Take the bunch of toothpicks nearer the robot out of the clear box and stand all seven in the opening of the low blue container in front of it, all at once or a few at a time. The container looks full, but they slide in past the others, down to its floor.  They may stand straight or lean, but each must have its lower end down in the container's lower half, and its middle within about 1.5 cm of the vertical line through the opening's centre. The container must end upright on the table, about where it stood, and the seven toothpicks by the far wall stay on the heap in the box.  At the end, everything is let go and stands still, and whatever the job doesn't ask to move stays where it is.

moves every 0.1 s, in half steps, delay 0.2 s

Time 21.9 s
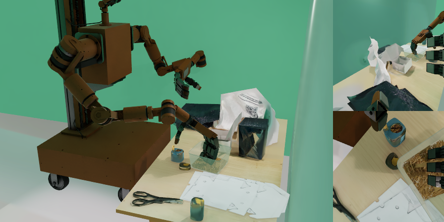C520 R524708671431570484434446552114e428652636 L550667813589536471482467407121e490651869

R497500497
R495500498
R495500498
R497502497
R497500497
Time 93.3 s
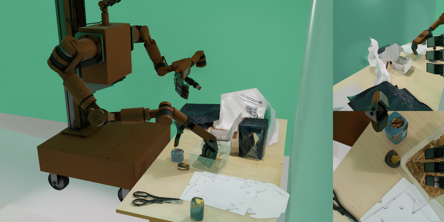C520 R523711669431571486435448556105e425654638 L550667813589536471482467407121e490651869

R508502504
R506502504500500500494
R509504501500500500494
R509504501
R508502504
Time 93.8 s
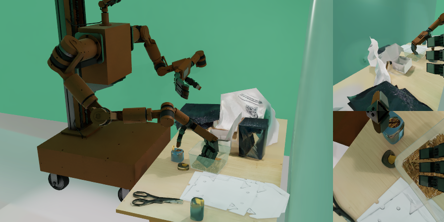C520 R525712670431571486435448556096e427653639 L550667813589536471482467407121e490651869

R505502502
R505502502500500500495
R505504502500500500495
R505504502
R506502500
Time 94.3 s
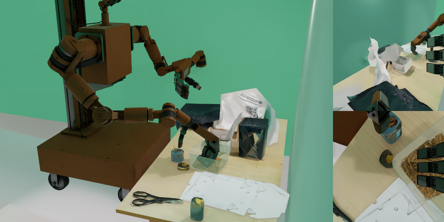C520 R527713671431571486435448555090e429652640 L550667813589536471482467407121e490651869

R504502501
R504502501
R504500501
R503502501500500500494
R503502501500500500494
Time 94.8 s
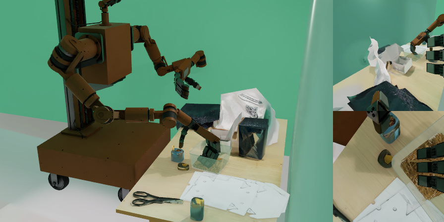C520 R528713671431571486435448555091e430651640 L550667813589536471482467407121e490651869

R505502502
R504502501
R504502501
R504502501
R505502502
